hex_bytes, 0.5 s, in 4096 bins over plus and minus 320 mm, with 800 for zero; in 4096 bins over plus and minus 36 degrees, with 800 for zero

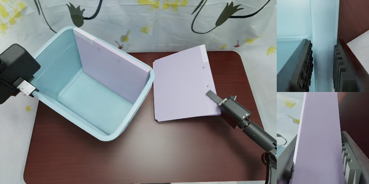R 294 577 234, -55 24 80, 39 92 -1, 20. L -327 466 200, 0 100 0, -55 0 -84, 14. Camera 693, 2 92 39, 100 -2 0

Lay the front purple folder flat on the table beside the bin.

7C78848307947D67E4FFF800800800800800800FFF
